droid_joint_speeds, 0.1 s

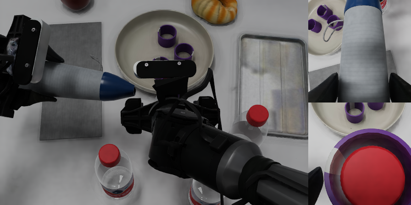R joints 57 104 -65 -45 38 78, 310 -14 115, 57 10 -81, 18 -98 0, 84. L joints -10 80 -55 -33 49 105, 302 172 178, 29 -46 -84, -95 0 -32, 54. Camera 30 -34 688, 45 7 -89, 16 -99 0

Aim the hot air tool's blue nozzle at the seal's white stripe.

[0.03, -0.01, 0.01, -0.05, 0.01, 0.08, 0.57, -0.09, 0.02, -0.01, 0.02, -0.06, -0.08, 0.70]
